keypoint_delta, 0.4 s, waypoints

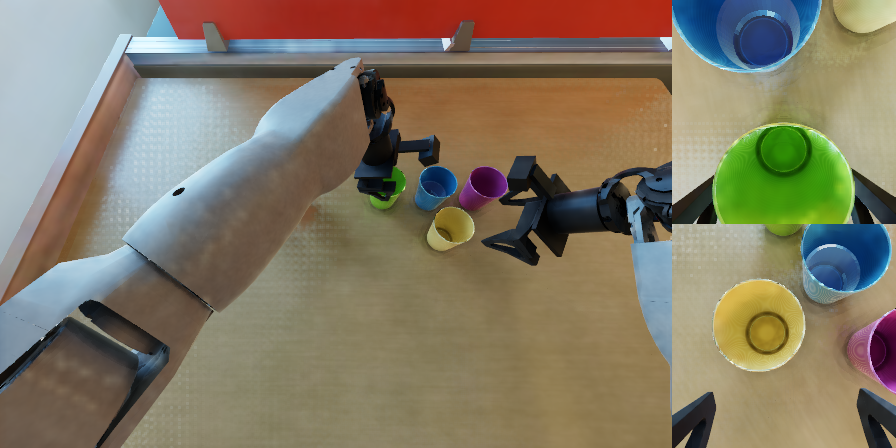R 276 425 186, -41 87 26, 53 0 85, 89. L 98 471 297, 33 94 -6, -21 1 -98, 75. Base. Camera 549, -1 92 39, 100 1 0

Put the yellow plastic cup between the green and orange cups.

R500500500498500496502500504 L499507498497500484502501513 B500500500
